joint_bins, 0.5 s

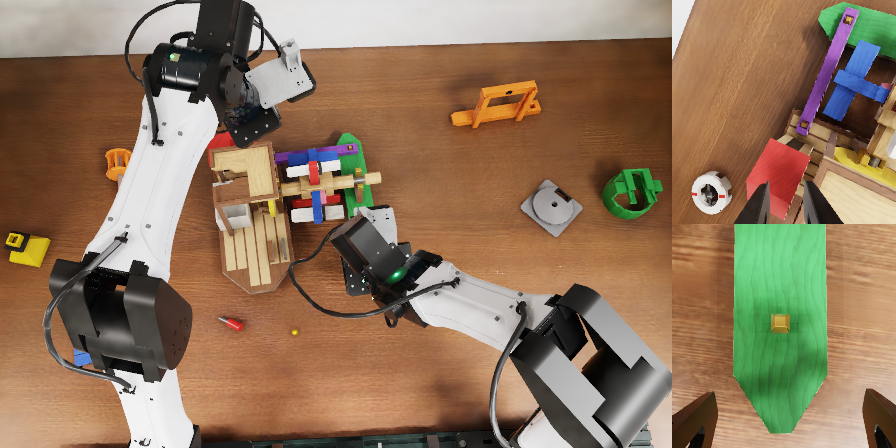R joints 41 100 49 -16 17 30, 304 -46 41, 46 2 -89, 13 -99 4, 68. L joints -14 116 117 -65 5 49, 472 119 228, 40 -19 -90, -84 -46 -27, 17. Camera 19 32 914, 37 -2 -93, -4 -100 0

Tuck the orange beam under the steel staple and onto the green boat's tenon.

105 122 151 102 117 99 96 153 116 110 109 146 113 47
